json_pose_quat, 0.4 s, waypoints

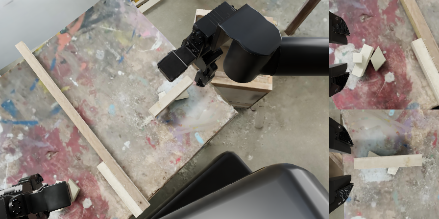R 358 -250 94, 5 10 -99, 100 1 5, 40. L 354 255 83, 11 -6 -99, -91 40 -12, 35. Camera 171 3 877, 19 -16 -97, -64 -77 0
{"right": {"position": [0.358, -0.250, 0.094], "rotation": [0.020, -0.702, -0.710, -0.053], "gripper": 0.040}, "left": {"position": [0.354, 0.255, 0.083], "rotation": [0.029, -0.545, 0.836, -0.054], "gripper": 0.035}}

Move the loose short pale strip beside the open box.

{"right": {"position": [0.348, -0.242, 0.092], "rotation": [0.015, -0.686, -0.727, -0.024], "gripper": 0.039}, "left": {"position": [0.345, 0.247, 0.082], "rotation": [0.022, -0.530, 0.848, -0.020], "gripper": 0.034}}
